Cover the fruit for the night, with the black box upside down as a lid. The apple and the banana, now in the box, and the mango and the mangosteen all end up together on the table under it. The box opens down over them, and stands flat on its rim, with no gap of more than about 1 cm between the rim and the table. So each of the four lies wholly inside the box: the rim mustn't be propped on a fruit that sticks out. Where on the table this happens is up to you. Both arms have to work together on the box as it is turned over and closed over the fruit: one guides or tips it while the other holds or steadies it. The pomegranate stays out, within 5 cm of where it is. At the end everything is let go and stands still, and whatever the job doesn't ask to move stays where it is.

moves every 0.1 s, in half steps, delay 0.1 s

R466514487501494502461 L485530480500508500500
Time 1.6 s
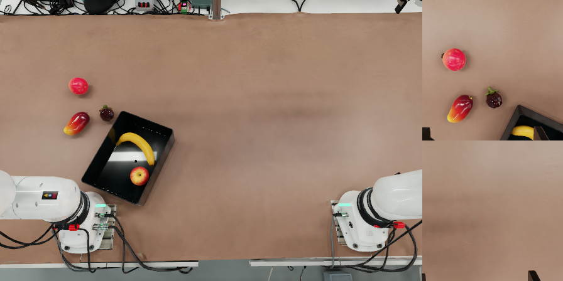C569 R650645406499599489600501498090e643591297 L387637407496600500600504504089e380589290

R430528474505486503461 L471560461500514500500
R385544458507478506461 L451598434500524498500
R352554439510472509476 L435622409500528498500
R338556425512468511490 L427632390502532499500
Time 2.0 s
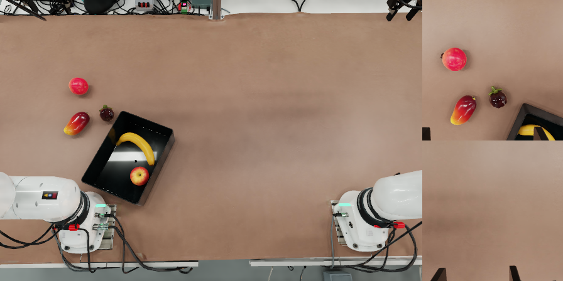C569 R641650405499599490600502505055e642591294 L384646404496600499600504497089e379589286

R338556417514468512500 L428634380503534497500
R342556414515468512500 L430634377505534497500
R346558415515468512500 L432634379505534497500
R348558417514468512500 L433634384505534497500
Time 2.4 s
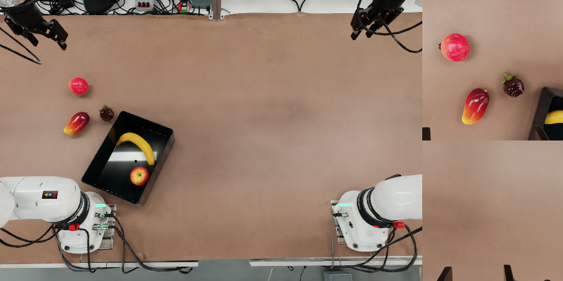C569 R616659397496600494598506521050e640589284 L373667391498600498598502482089e378588273

R349558420514468512500 L432634387504536499500
R350558424514468512500 L429632391504536501500
R349558428513466514500 L428630393506536501500
R351556429513466514500 L430628395506536501500
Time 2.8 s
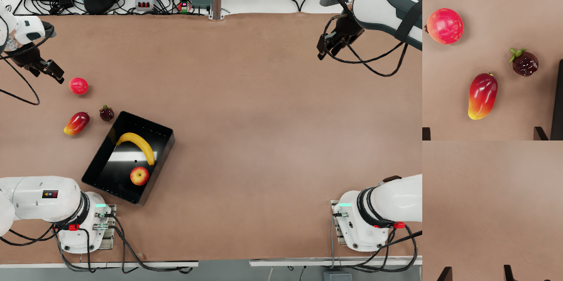C569 R591669387492600498593508537050e638589276 L363688376500600498594499466089e376589262

R351554431513466514500 L432626396506536501500
R353554431514466512500 L444630411506536501500
R351554431512466511500 L455632426506538501500
R348554434511466513500 L477626455504528501500
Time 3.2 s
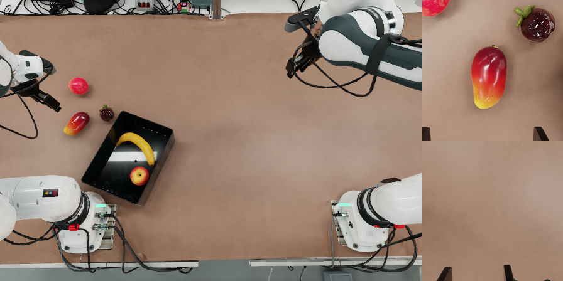C569 R568679377487599503585509552050e637589275 L353709362501600498587498451089e374590258

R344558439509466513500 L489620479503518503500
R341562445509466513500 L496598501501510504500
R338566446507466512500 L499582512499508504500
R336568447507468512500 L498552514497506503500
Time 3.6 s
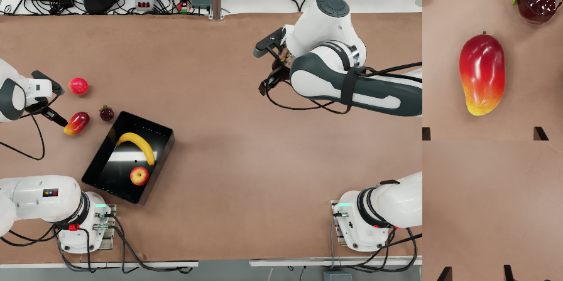C569 R545687367482598507574509566050e633589277 L352726358501600501583499445089e373589264

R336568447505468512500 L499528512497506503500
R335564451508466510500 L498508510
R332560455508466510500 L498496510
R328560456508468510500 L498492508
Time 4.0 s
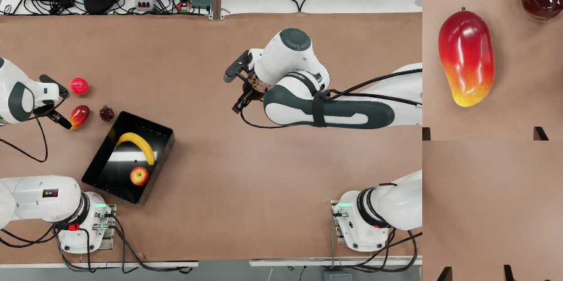C569 R519699356475597507559509580050e625592287 L352732359500600499583499444089e372588272

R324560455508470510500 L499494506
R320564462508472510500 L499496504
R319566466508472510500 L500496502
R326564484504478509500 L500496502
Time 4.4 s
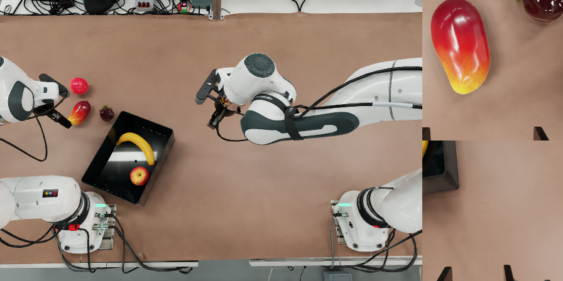C569 R499707349470595508546507589050e616597298 L352732360500600499583499444089e372588272

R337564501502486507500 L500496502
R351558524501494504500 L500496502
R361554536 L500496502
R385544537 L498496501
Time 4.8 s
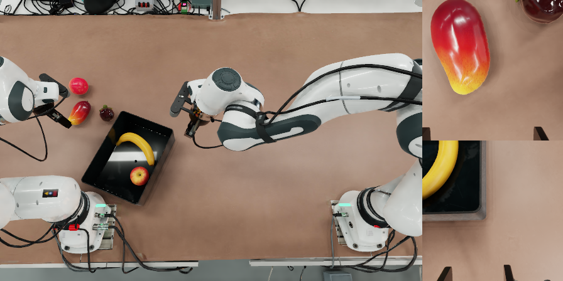C569 R478716346467594506537508593050e603607309 L352731360500600499582499443089e372588272

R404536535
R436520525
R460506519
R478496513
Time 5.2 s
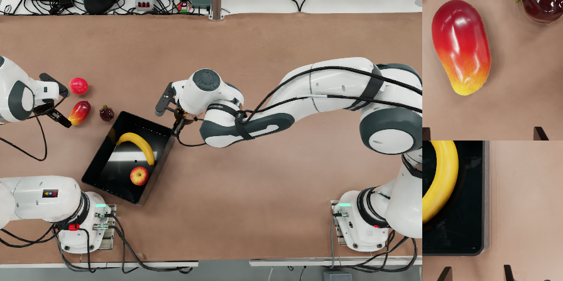C569 R466723350466594505537509593050e593617314 L352731360500600499582500443089e372588272

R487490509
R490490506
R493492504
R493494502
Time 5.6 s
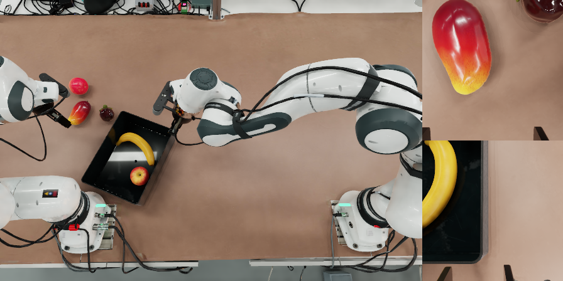C569 R465723351466594505537508592050e592619315 L351731360500600499582500443089e372588272

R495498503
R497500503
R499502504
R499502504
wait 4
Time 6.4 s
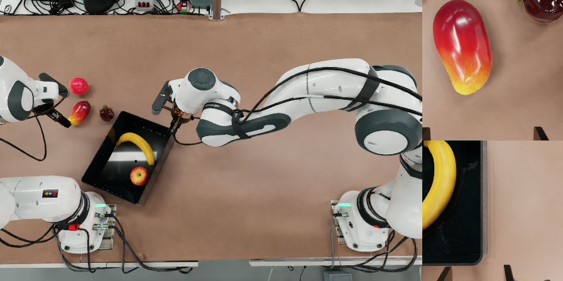C569 R464722351467594506538507592050e592619314 L351731360500600500582500443089e372588272

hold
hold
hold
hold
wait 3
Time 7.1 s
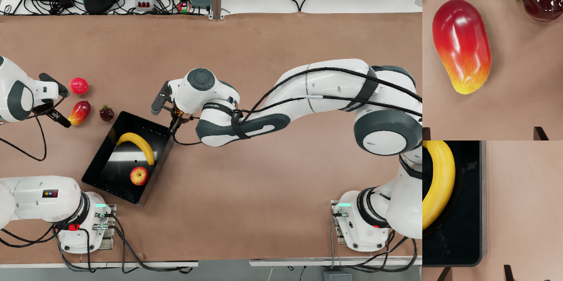C569 R464722351467594506538507592050e591620314 L351731360500600499582500442089e372589272

hold
R475514508 L507502529500490498500
R448528518 L512504559500480498500
R430546523 L516516591500468498500
R419560527 L521532613498460500500
R426570524 L520568600496468499500
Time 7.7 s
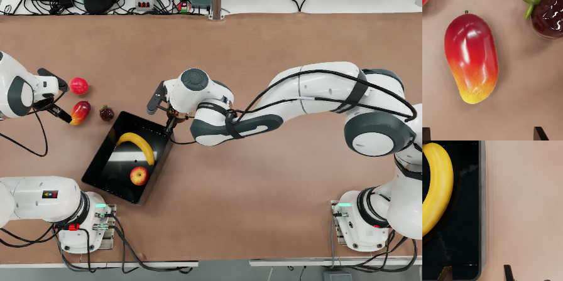C569 R459725353467594507538506592050e587625315 L352729366500600502586501448089e372589275

R434572522 L519598586496478501500
R448564518 L516614560496486501500
R459552514 L512614542496490501500
R472528511500500502460 L510604532496490499500
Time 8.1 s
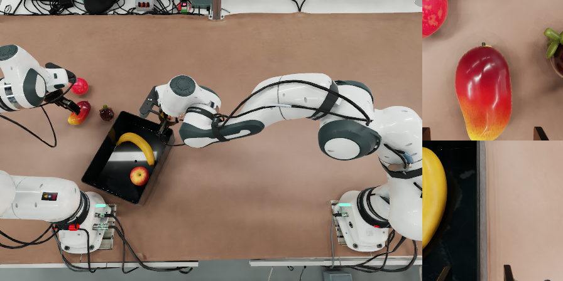C569 R451737355468594506538507592050e580637317 L354738375500600501589501455089e373590292

R481508510501498502460 L510594527498492500500
R490494508501498502460 L508580525
R495490505500498500465 L507572520
R499490504500498500480 L506556518500496498460
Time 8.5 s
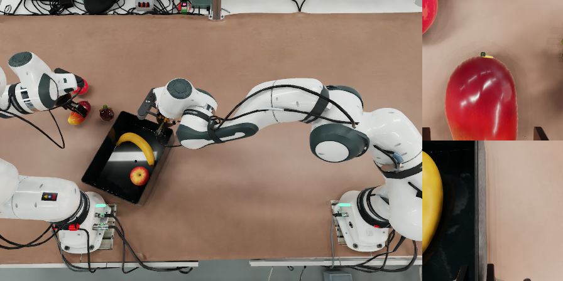C569 R448740356467594507538507592015e578642317 L355748378499600500590501457089e374593305

R499492504500498500491 L505542514500496498460
R498494501500498502495 L503530513500496498460
R498494501500498502495 L501524511500496498460
R498494501500498502495 L502524509500496498460
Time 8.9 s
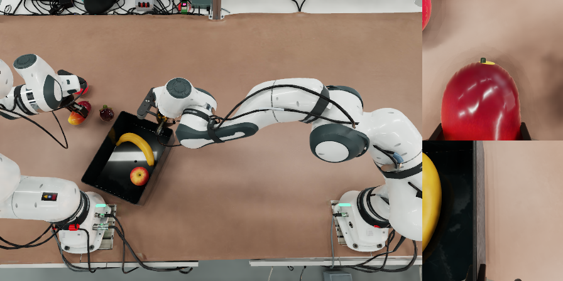C569 R448740356467594507539507592006e578642317 L356751378499600500590501457064e375595309

R498494501 L502524509500496498460
R498494501 L502524509500496498460
R498494501 L502524509
R498494501 L502524509
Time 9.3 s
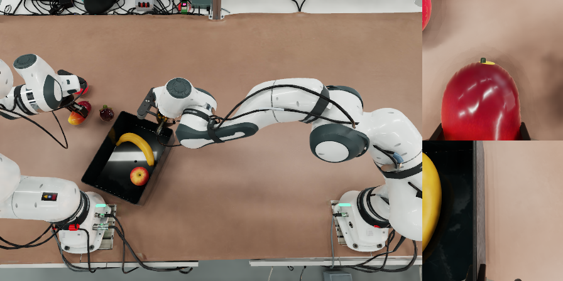C569 R448740356467594507539507592006e578642317 L356751378499600500590501457064e375595309

R498494501 L502524509
R498494501 L502524509
R512494503500502502495 L502524509
R526494505500506502495 L502524509
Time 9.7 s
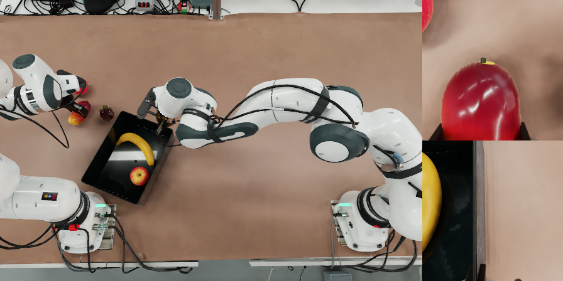C569 R448740356467594507538507592006e578642317 L356752378500600500591500458064e374595309

R550496505500512502495 L502524509
R574496502500518500495 L502524509
R609494495499528498495 L502498509
R639496488499536496494 L502474509
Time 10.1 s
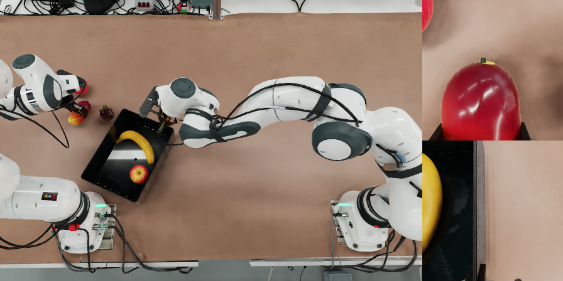C569 R450739358465593508542507591006e579639317 L356752378500600500591500458064e374595308

R663496476497544495494 L502422509
R681496464498548493494 L503372503
R686496451498550493494 L509326498
R687494441500552494494 L517296492
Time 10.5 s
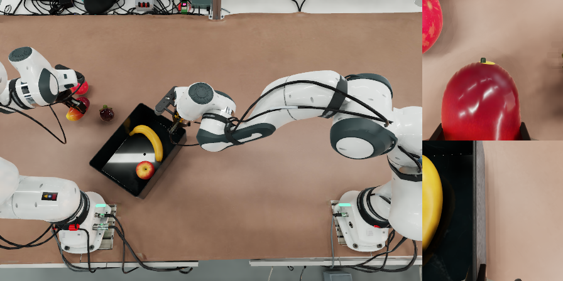C569 R468740357467593515560508579006e586625313 L356741382500600499590499457064e374592300

R683494429500552494494 L561318495502478500490
R681494423499554496494 L603354502501462502490
R676494417497554495494 L647416513499452504490
R673494414497552497494 L672464523497448505490
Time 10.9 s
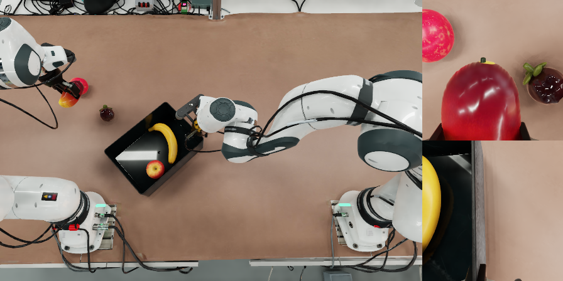C569 R487740349474594523578507562006e592612303 L368715383502600501595498469064e375588282

R665492412498550500494 L682494530497444505490
R664494410498550500494 L683506535495442503490
R500500500500500500494 L500500500500500500490
R500500500 L500500500500500500490
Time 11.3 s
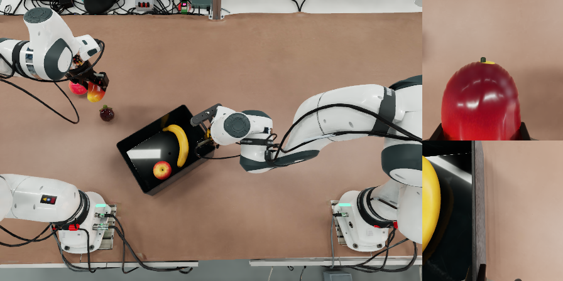C569 R496739343476594526584507553006e596606297 L392713386500600502599501489064e378588281

R498498501 L463498492
L471496491
R504504499 L488496489
R507504498 L495494488
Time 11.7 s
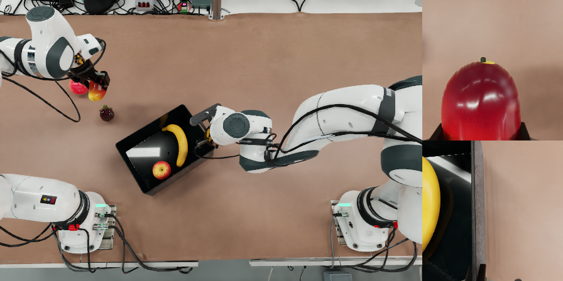C569 R495738344476593526584506554006e596607297 L390714387500600502599500488064e378588283

R507502498 L497494489
R507502498 L497494489
R507502498 L497494489
R507494498 L528496495500490500490
R509486496501502496494 L560496501500480500490
R517480490501506496494 L599496509500468500490
R527474484501508494494 L629496519500460498490
R547476471501516496494 L644500527499456498490
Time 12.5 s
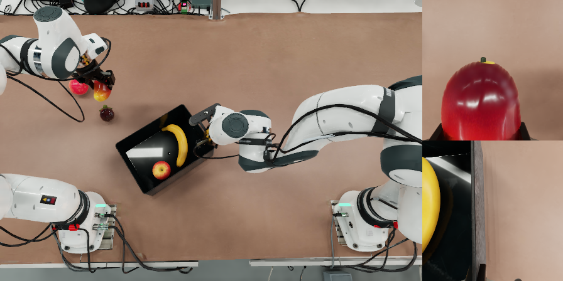C569 R495738344477594527584506554006e596606296 L397713387499600502600501496064e379588283

R564478459501522496494 L646506533497454497490
R588482446501528496494 L643512537494454499490
R607482439500532498494 L643516539494454499490
R622482434500534498494 L643516539494454499490
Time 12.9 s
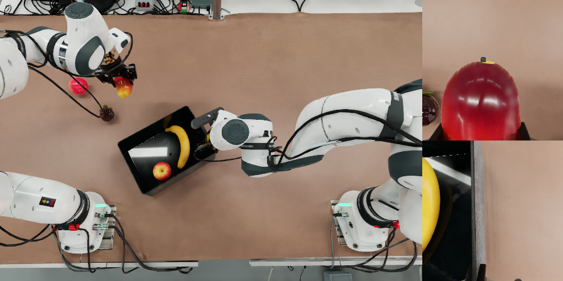C569 R498737339480594528588504547006e598604294 L418712390500600504599500516064e383589288

R629482432500534498494 L641514536494454499490
R631482431500534498494 L639514536494454500490
R629482432500534498494 L637512537493454502490
R622486436500532500494 L637512539495454503490
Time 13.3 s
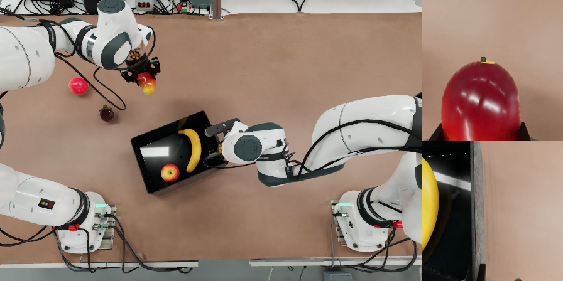C569 R513737329486594532595503532006e606599288 L442712394502600502592497540064e389592300

R614488441500528502494 L636514543497454505490
R601496452500524502494 L636514543497454505490
R589502459501520504494 L636516543497454505490
R573508471501516504494 L627528543497454505490
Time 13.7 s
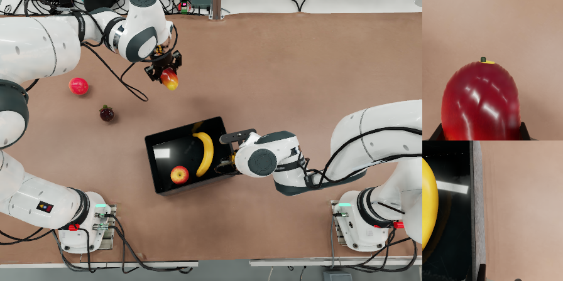C569 R522737322489594533597504522006e611595286 L460712398503600501582497557064e395596308

R560512476500514506494 L620540541497454505490
R546508483499510504540 L584558536499458506490
R538502487499508504540 L554570530499462506490
R532496490499506504540 L523558524500474506490
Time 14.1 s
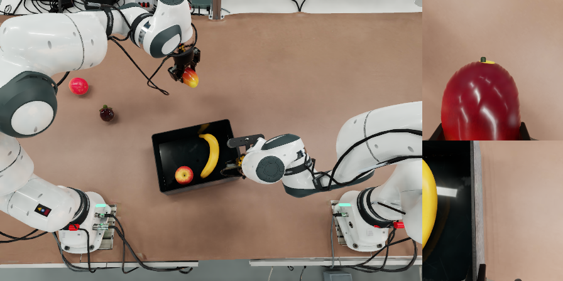C569 R527739320489594534598505518011e613595285 L478716401503600500569498572064e402603317

R530496489499504504533 L505538522500484506490
R533472477498504501521 L499518518502490507490
R537446468498504501510 L498508516505492505490
R538402464 L499506512505492505490
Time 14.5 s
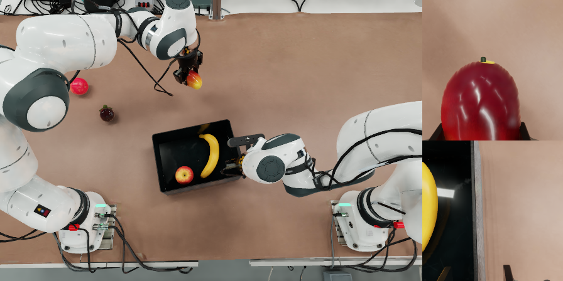C569 R526738320489593534598506517050e615594285 L480721402503600498565499576064e405606321

R541368461 L498508510504494507490
R510370459484516498522 L498508510504494507490
R480390458470530496522 L498508510502494507490
R438428461460540494522 L498510510502494507490
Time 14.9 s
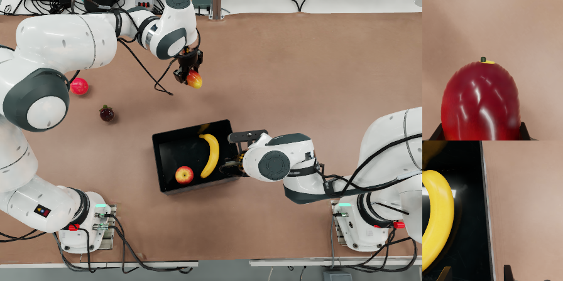C569 R525722317490595531599507511056e624591282 L480721403503600499564499576064e405606321

R401462466455544490510 L496510507502494507490
R396504479454546488500 L496512507502494507490
R399538491454546486500 L496512507502494507490
R420580513468532488500 L496512507502494507490
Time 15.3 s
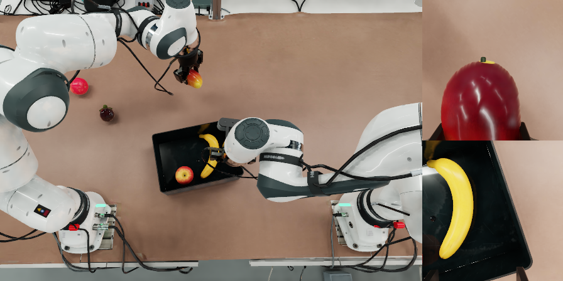C569 R513710312495599510599506487072e621592282 L480721403503600499564499576064e405606321

R442604535482518489500 L496512507502494507490
R472602538492508492500 L496512507502494507490
R490588532495504495500 L497510505503494505490
R497554518 L499508504
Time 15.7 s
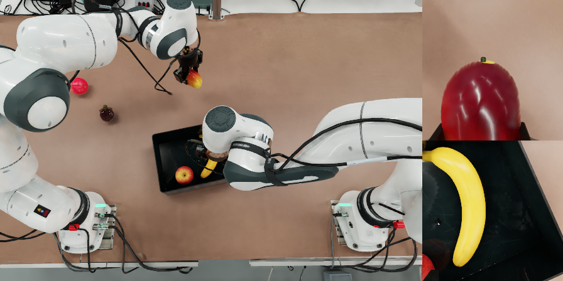C569 R503724316500600501597500477072e605599285 L479721403501600500563499578064e405606321

R502526509 L501506504
R504508501 L501502504
R504502499 L501502504
R509504498 L501502504
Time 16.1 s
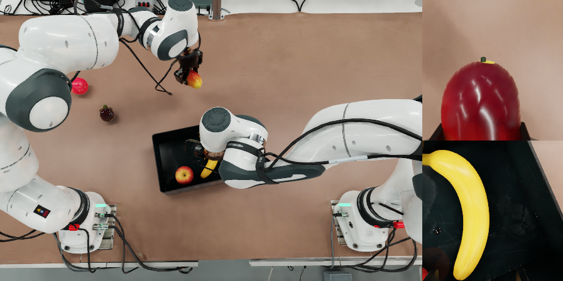C569 R503727318501600501597500477072e601601286 L479722403501600500562500578064e405607321

R511506497 L501502504
R511506497 L501502504
R511506497 L501502504
R511506497 L501502504
R511506497
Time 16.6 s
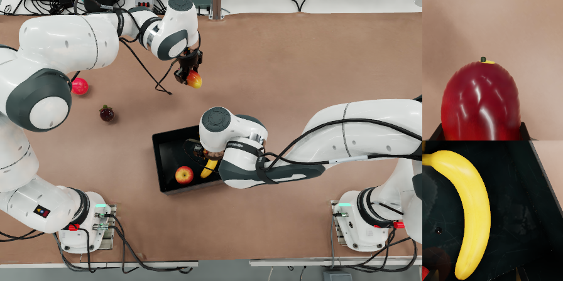C569 R502727318500600501597500477072e601601286 L479722403500600500562499578064e405607321

R511506497
R511506499
R513506499
R511506499
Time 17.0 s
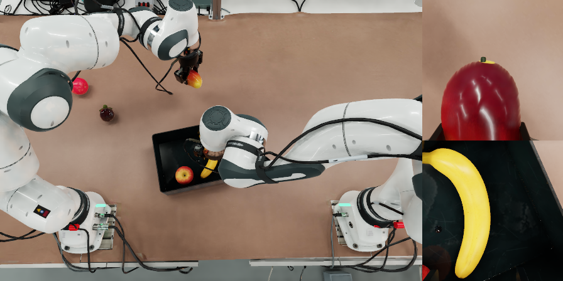C569 R502727318500600500597500477072e601601287 L479722404500600501562499578064e406607321

R511504499
R509504498
R509504498
R509504498
R509504498
R509504498
R509504498
R506502500
R504500499
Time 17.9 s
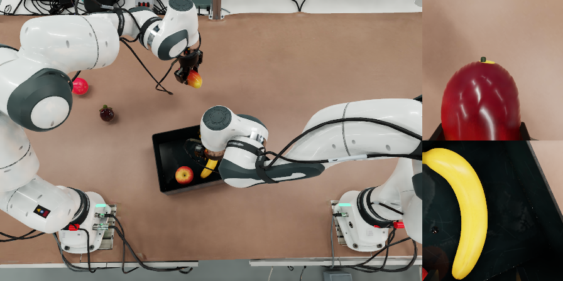C569 R503728317501600499597499476072e601601287 L479722404500600501562499578064e406607321

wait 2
R498524514 L503528503
R495550528 L509556506
R490576539 L510590509
R484596545502502500500 L511616507
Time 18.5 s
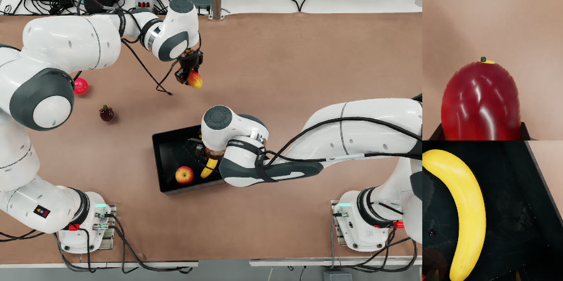C569 R504730319501600499597499477072e600602287 L480725404500600501562499578064e407609323

R484598537 L509618504
R480592528 L505608503
R479580517 L503584503
R478572513 L503564505
